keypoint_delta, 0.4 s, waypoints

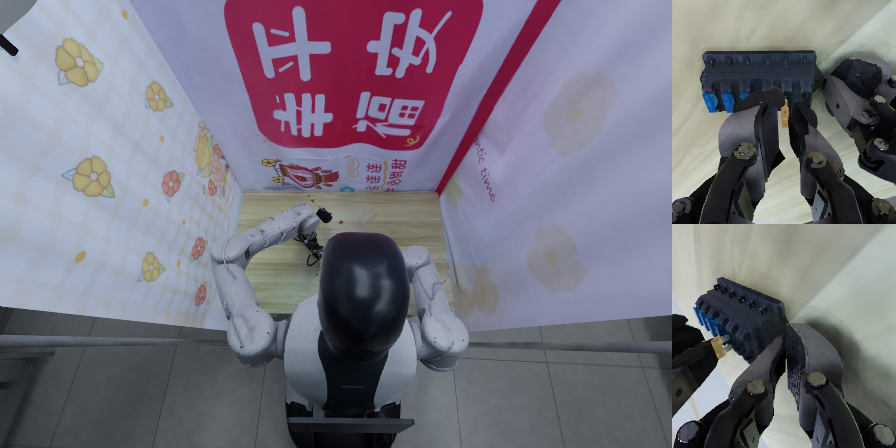R -101 1289 410, -39 69 61, 40 73 -56, 0. L -124 1242 441, 0 100 1, 66 1 -75, 4. Camera 1303, -1 92 38, 100 1 0

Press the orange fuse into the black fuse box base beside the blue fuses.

R501507496500501500500501500 L501504500497499503503499496
